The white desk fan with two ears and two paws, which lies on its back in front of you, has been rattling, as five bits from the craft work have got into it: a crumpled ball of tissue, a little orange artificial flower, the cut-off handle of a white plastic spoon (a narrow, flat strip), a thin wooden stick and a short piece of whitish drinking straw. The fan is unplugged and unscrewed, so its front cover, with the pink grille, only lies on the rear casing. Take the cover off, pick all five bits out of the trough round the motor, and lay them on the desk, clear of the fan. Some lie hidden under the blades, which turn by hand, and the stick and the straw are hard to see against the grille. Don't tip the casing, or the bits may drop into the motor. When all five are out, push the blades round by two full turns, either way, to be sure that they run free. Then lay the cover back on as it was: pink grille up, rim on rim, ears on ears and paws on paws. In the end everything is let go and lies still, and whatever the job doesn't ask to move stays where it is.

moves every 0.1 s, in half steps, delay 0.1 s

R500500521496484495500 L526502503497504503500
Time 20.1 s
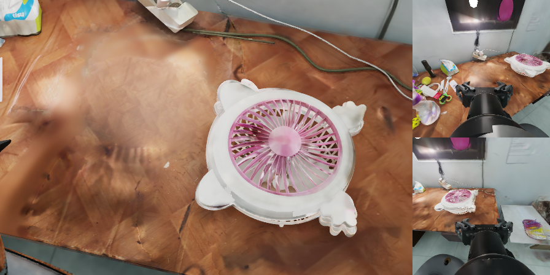C561 R569705303510560580599503486102e509663172 L411700371550556567580500441102e354655233

R501500541493470490500 L550504509495506505500
R504498551490464488500 L567498510496510507500
R504500551490464488500e650476516 L567498508494510508500e444502576
R506498552492464488494e650464525 L567496508496510507494e419472597
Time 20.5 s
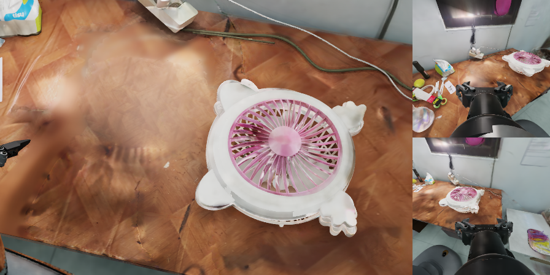C561 R569705312495564577599495510102e531661175 L421701373549561562578501437102e347657245

R503502549490464488494 L566502505494510508494
R503500549490464488493 L565506501494510508493
R504500551490464486500 L564506499494512510500
R506500550490464486500e628436564 L565506496492510508500e449444651
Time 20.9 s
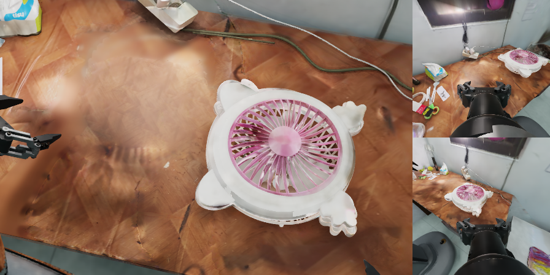C561 R569705322482569570593488536095e559653184 L434702374549567556574502432094e333649270

R506500550490464488500e624420571 L563506497494510508500e469452650
R509502547490466486500 L563506495494510508495
R509502547490466486500 L561506495494510510495
R507500548490464488494 L560508493494510510494e517472634
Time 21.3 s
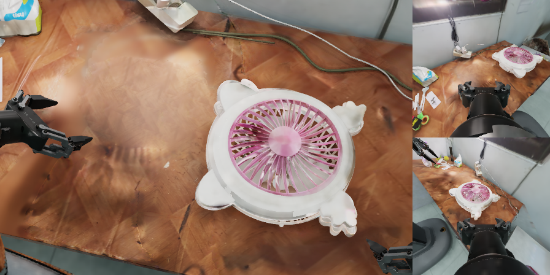C561 R568704332472575560581484557095e579642197 L446703373549572550570502428091e328642296

R513500548490464486494e552494596 L560508492494510508500e527476625
R515496552492466486493 L557510490494510508500
R505492563495466489500 L557510490494508510500
R501492564495466489500 L559508488494508508500e551496600
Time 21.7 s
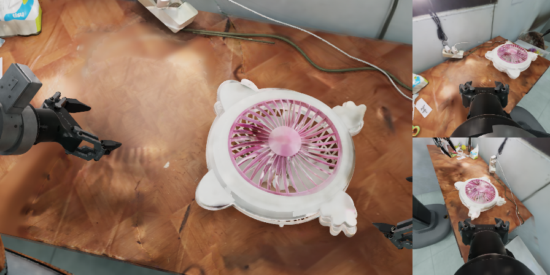C561 R570705342465582544558483579087e589642220 L460705371547578542564503424087e336640323

R503494562493466490500 L560508485496510507500
R500496558493466490500 L558510484496508507500
R502500558493466490500e509496607 L558512478494508508500
R499502556493466490494e509482607 L557510480494508508500
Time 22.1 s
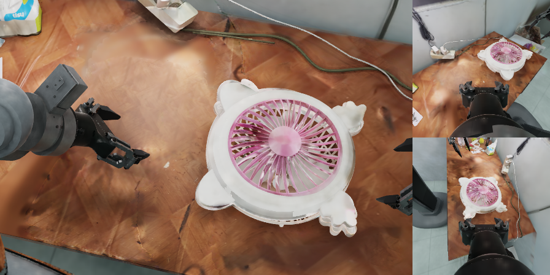C561 R569705353462587529534484593087e590649242 L472707367545582536560502420087e347641340

R504502553492466488494 L554510479494508508500e569496568
R498506561491466490495 L554512477496508507500
R497508569491466490500 L554512477496508507500
R501510570490466488500e494426620 L552514471494508508500e570500549
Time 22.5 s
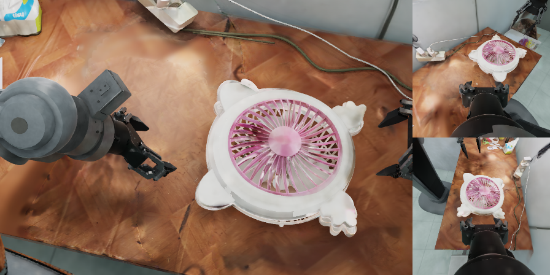C561 R568706363462591516511487599081e590645262 L482709362543585530555502417087e360642351

R501512570490468486500 L549512476496508507500e571494547
R506508544495482489500 L529508486497504505500
R501510539496484493500 L525506487497504503500
R501516541493480491500e466456580 L531508483497504505500e547482528
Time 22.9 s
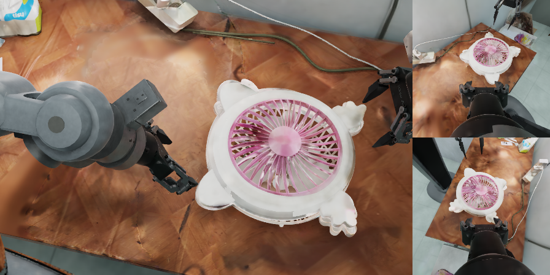C561 R568708374467594505490492599081e586634282 L490711357540588525551501414087e372642359

R492512546493480491500e460454586 L534508480497504505500e553474533
R506504528496490493500 L517504495
R508506521496492495500 L512504497499502502500
R502508520497490497500 L514504492e526470520
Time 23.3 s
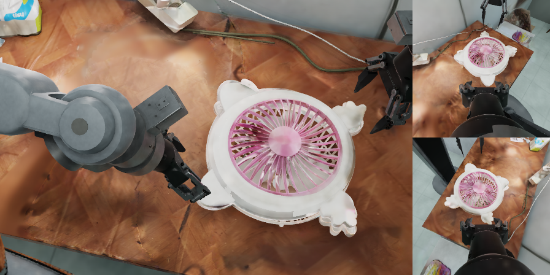C561 R567710382471596498478496597081e580628295 L495712354539590522549501413087e380639363

R496506522497490497500e471474544 L518504491499502502500e532460524
R500506516497492497500e475470536 L513504494
R508504514498494494500 L509504495
R504504513499496496500 L507504496498502501500e519466515
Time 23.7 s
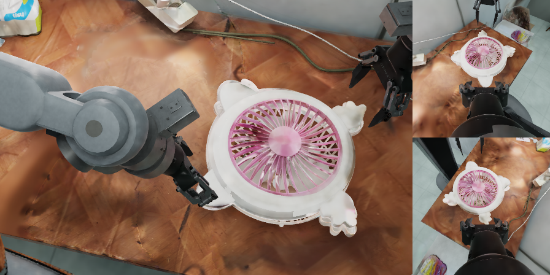C561 R566711385473596494471498596081e575624302 L498712352538590521548501412087e385634367

R501504512498496499500 L509502495e524454518
R501504510497494497500e476482525 L508500500
R499504511499494498500e478480525 L507504494499502502500
R507502509 L505502496e522470511
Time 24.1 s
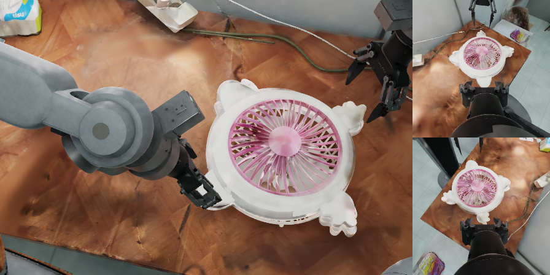C561 R565712388474596492467499594081e571623307 L499713351538591520547500412087e388629369

R505502505 Le517470510
hold
hold
hold
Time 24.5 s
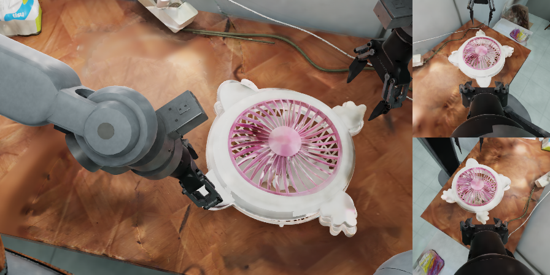C561 R566712389475597492466499594081e569622308 L500713351537591519547500412087e390626370

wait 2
R498518499 L504520499
R497538497 L508538500500498500500
R496548493 L506548498
R496546493498498499500 L506544500e526500505
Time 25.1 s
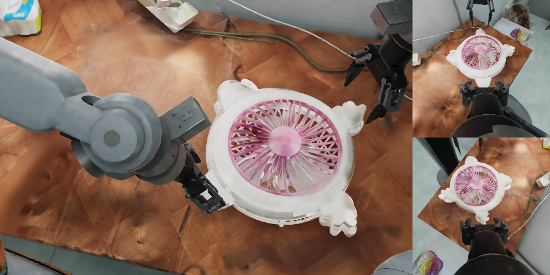C561 R565718388475597492466499594081e568624309 L502719351537591520547500412087e392627370

R496534495 L504536501e524490506
R497528497e491500507 L502526506
R501516498500500500460e495494505 L501514504502498501460
R508504498499500498460 L500506500500498500460
